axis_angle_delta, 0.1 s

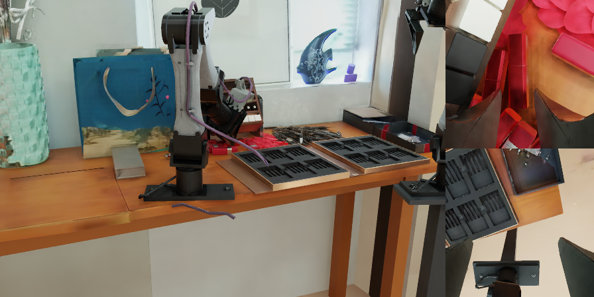R 273 -354 304, 48 0 -87, -2 -100 -1, 87. L 341 200 31, 64 -45 -62, -70 -68 -23, 32. Camera -1015 268 444, 95 -3 -31, -4 -100 0

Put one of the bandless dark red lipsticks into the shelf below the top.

right position: 0.0 0.0 0.0; rotation: -0.06 -0.90 0.43 0.1
left position: 0.0 0.0 -0.7; rotation: 0.36 0.93 0.01 1.4; gripper: 3.1
